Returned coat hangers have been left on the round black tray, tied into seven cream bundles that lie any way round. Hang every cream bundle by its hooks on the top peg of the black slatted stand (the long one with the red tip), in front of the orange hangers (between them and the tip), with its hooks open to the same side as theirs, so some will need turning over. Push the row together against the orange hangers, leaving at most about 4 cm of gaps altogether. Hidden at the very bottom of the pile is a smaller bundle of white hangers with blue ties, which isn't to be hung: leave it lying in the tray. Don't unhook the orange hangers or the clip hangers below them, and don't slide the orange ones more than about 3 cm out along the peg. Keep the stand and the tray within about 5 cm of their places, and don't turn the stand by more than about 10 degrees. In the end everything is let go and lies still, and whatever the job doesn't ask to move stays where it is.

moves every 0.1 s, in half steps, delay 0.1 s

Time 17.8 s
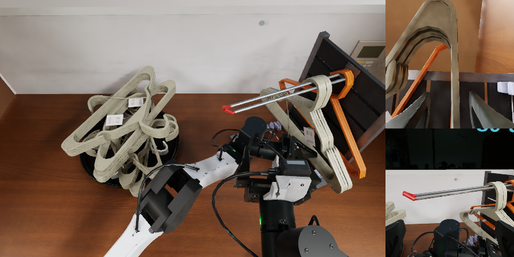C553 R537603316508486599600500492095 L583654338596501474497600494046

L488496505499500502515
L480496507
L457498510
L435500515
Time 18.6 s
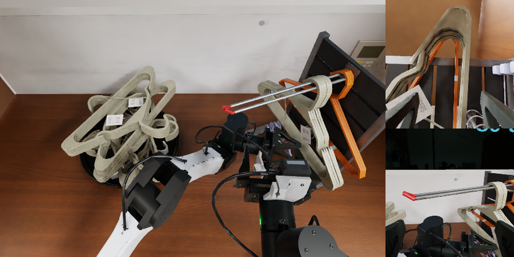C553 R537603316508486599600500492095 L570652344597502477497600494065

L378432510485492521496
L370414507480486526500
L358416509477478528493
L349428513474470529495
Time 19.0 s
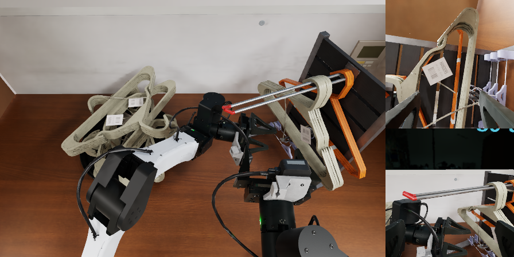C553 R537603316508486599600500492095 L550640348598513484484597481061

L341458518465460533492
L338482523458452536494
L336496527450444533500
L333502527447438531500
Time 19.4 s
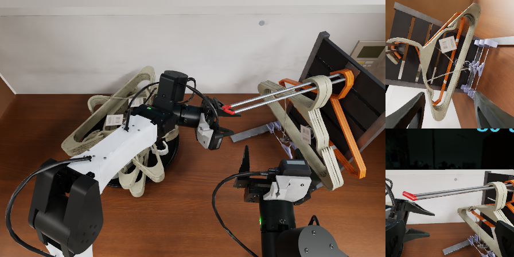C553 R537603316508486599600500492095 L524628351596529502474587458052

L331504526436430525500
L332504525431424522500
L332498525427416513500
L335486528429410507500
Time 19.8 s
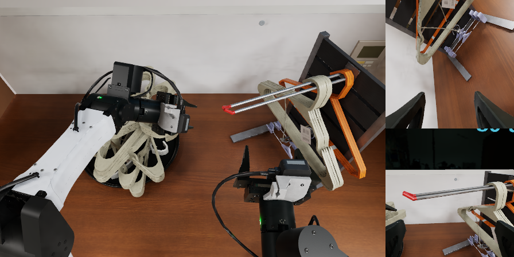C553 R537603316508486599600500492095 L496626355584548524484565426052

L335472528432406497500
L335464528434402489500
L336468531438400482500
L337472532442402480500
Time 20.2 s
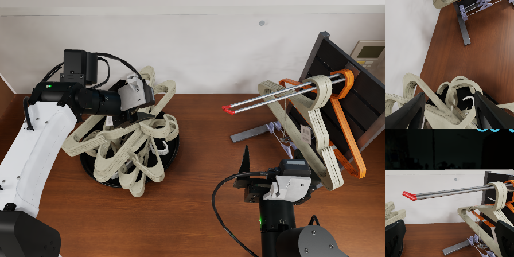C553 R537603316508486599600500492095 L468621361566560544525537411052

L339486538447408476500
L340506547450414475500
L354536547452426474500
L370546544459438476500
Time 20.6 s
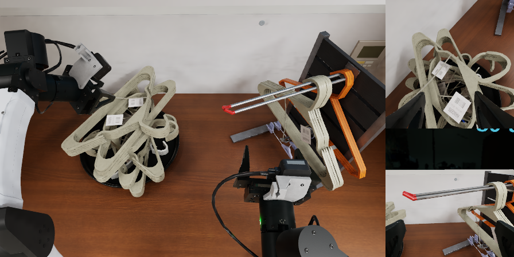C553 R537603316508486599600500492095 L441613368547566559567516428052

L407542529469456482500
L436536518477470484500
L468530507482484487500
L486528501485492489500
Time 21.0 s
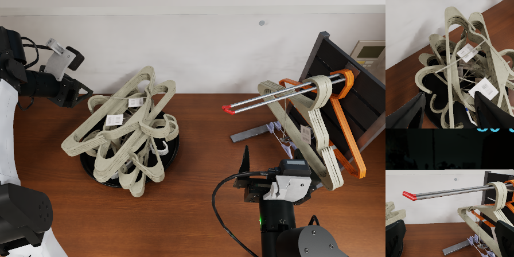C553 R537603316508486599600500492095 L426616373538570561583504444052

L494528499486494492500
L497528498488496493500
L497528498488496493500
L498528496488498493500
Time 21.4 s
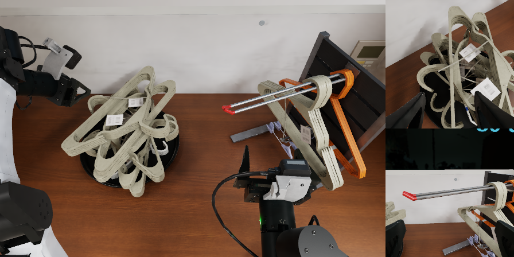C553 R537603316508486599600500492095 L425616373537570561584503445052

L497526498490498494500
L498518499493498496500
L501510498
L502506497
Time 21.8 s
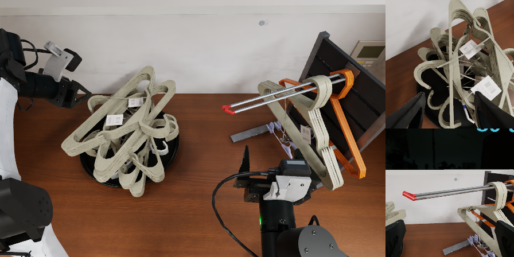C553 R537603316508486599600500492095 L425619373538572559585499447052

L502506497
L502506497
L502506497
L502504497
hold
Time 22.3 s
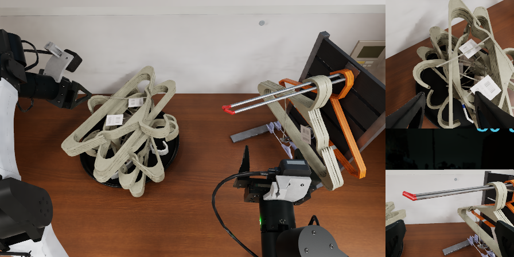C553 R537603316508486599600500492095 L425620373538572558585498447052

hold
hold
L502510504499502502500
L505520508496500502500
L509550517490500508500
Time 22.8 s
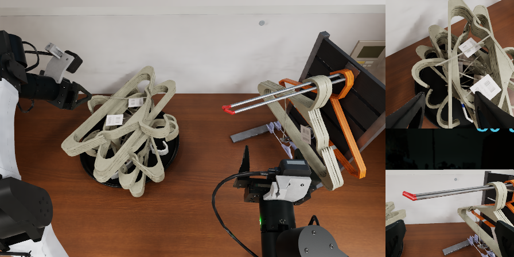C553 R537603316508486599600500492095 L425621373538573557585497447052

L511574525486500512500
L514598531484498516500
L517612533484498516500
L512600528487496513500
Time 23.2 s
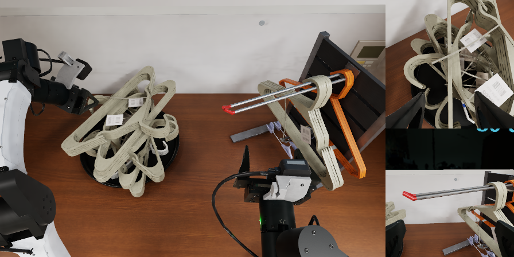C553 R537603316508486599600500492095 L427633376535578552584497446052

L508582521491496511500
L504556516495496509500
L505540512497498505500
L503524511500498504492
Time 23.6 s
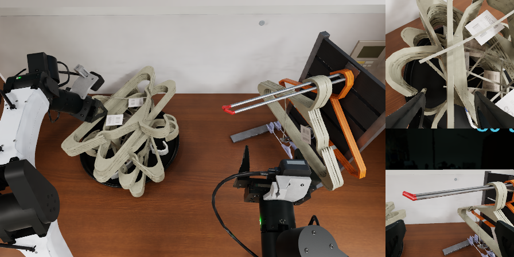C553 R537603316508486599600500492095 L428643378533581549585497447052

L504518509500500504492
L504510509500500504488
L504508509500500504491
L504508509500500504488
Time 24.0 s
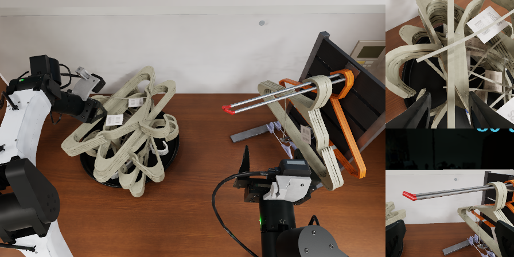C553 R537603316508486599600500492095 L428645378533581549585497448038

L504508509500500504492
L504506509500500504488
L500502507501500503491
L499498506502498504475
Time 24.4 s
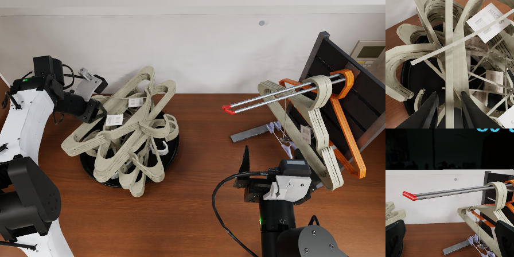C553 R537603316508486599600500492095 L429646379532582548585497447023

L499494506503498502479
L501494503502500501495
L500494500
L500488500
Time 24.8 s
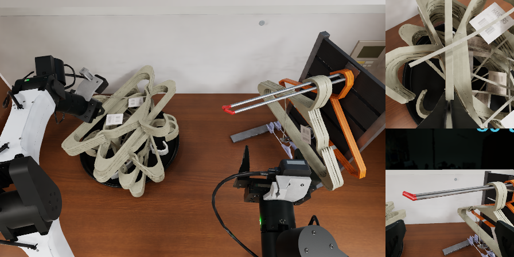C553 R537603316508486599600500492095 L428647379530582549585499448004

L500482500
L500466500
L501452503
L501440505
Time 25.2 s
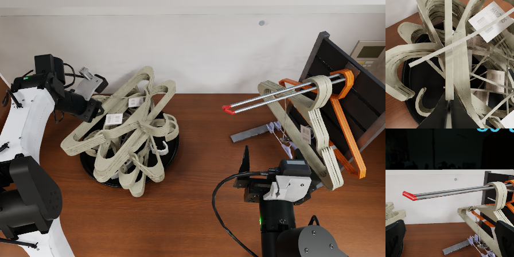C553 R537603316508486599600500492095 L428646379530583546585498448003

L502432508508502498497
L505438508511502497497
L508448507511502497497
L507464504508502495497
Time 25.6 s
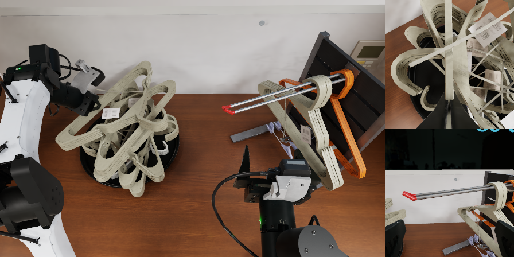C553 R537603316508486599600500491095 L427640379529583547586499449003

L508470502505502496497
L507474504506502497497
L507476504508502495497
L508474502508502495497
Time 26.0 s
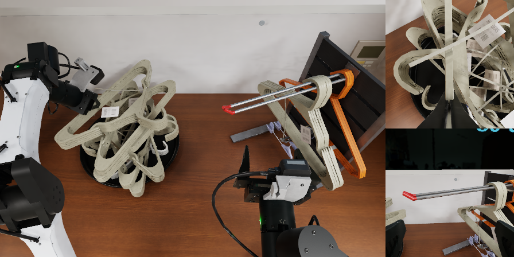C553 R537603316508486599600500491095 L427639379529584547586499449003

L508474502508502495497
L508474502508502495497
L508476502506502497497
L509480501505502496497
L507486500
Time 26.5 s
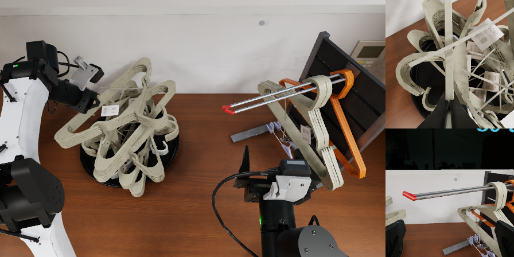C553 R537603316508486599600500491095 L428637380529583548586499449003

L505492499
L502494497
L501494498
L501494498
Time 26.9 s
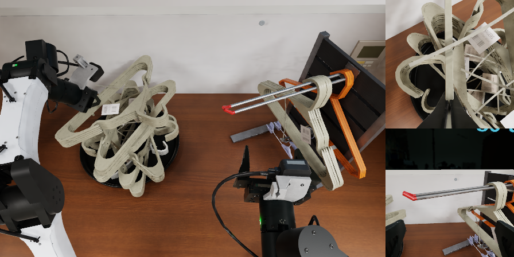C553 R537603316508486599600500491095 L428636380531582548585498448003

L499494497
L499496497
L499496497
L499496497
hold
L499496497
hold
L498496499
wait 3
L505486491503494495497
L511478485503486488497
L533468468501468470497
L551468456499454455497
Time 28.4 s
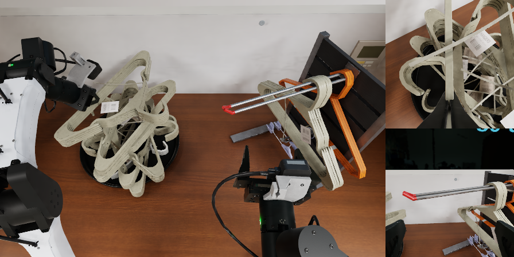C553 R537603316508486599600500491095 L429632379531579553587499451003

L586480444492442435497
L609490441489434419497
L630512440486436409497
L637532441482438401497
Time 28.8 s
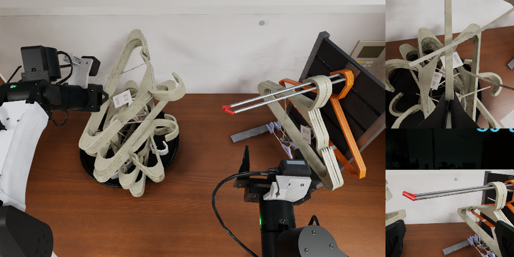C553 R537603316508486599600500491095 L443622371536564568593476473003

L638556439478448399497
L630572440475452400497
L618584433472460405497
L607588428473466408497
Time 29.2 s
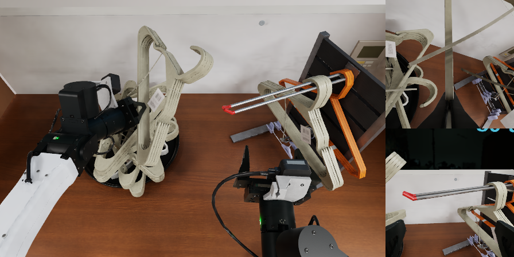C553 R537603316508486599600500491095 L471622360552539576573433484003

L593592420473470415497
L583592414473474419497
L573596411474478427497
L567598414474478434497
